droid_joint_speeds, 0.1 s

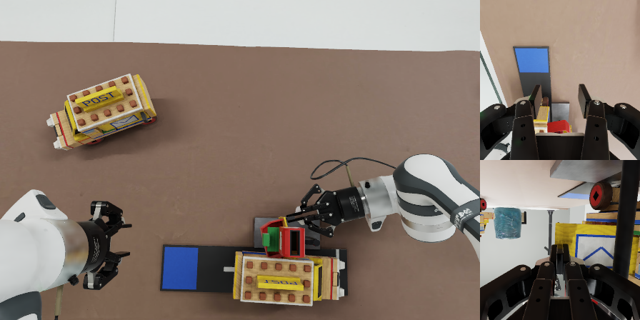R joints -25 16 29 -132 68 102 34, 428 -134 116, -24 93 -27, -97 -26 -3, 9. L joints -1 -27 -20 -131 -19 107 -99, 391 215 272, -1 -17 -99, 100 -2 -1, 48. Camera 450 10 878, 15 -2 -99, 0 -100 2

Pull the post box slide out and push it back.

[0.08, 0.17, 0.01, 0.23, -0.23, -0.09, 0.08, 1.00, 0.10, -0.09, 0.15, -0.03, 0.18, -0.12, 0.18, 0.44]
